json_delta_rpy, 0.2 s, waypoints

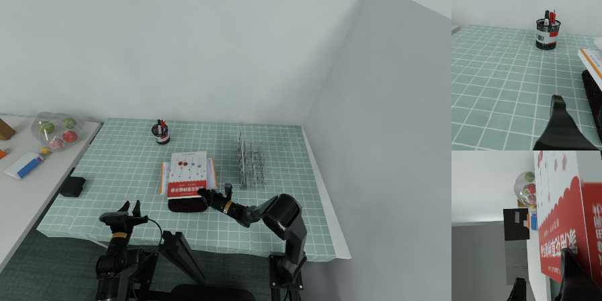R 258 60 128, 49 87 -9, -6 -7 -100, 16. L 178 317 170, 96 11 -24, 11 -99 -1, 33. Camera -113 -39 904, 62 0 -79, 3 -100 3

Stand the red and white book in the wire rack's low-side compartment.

{"right": {"position": {"x": 2.0, "y": 2.9, "z": 14.1}, "rotation": {"roll": 1.5, "pitch": -1.5, "yaw": 0.0}, "grip": 0.00}, "left": {"position": {"x": 0.0, "y": 0.0, "z": 0.2}}}
